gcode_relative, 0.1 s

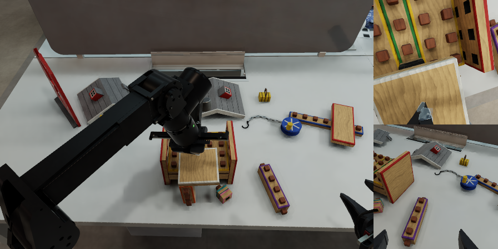R 239 -301 214, 84 44 -31, 46 -89 -1, 60. L 364 0 168, 16 -28 -95, -22 -95 24, 0. Camera -1 -1 701, 64 4 -77, 2 -100 -3

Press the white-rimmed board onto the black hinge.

T1 G91 G1 X0.0 Y0.0 Z0.0 A0.0 B0.0 C0.0 S60.2
T2 G91 G1 X0.7 Y-0.9 Z-2.7 A0.3 B0.0 C-0.3 S0.0
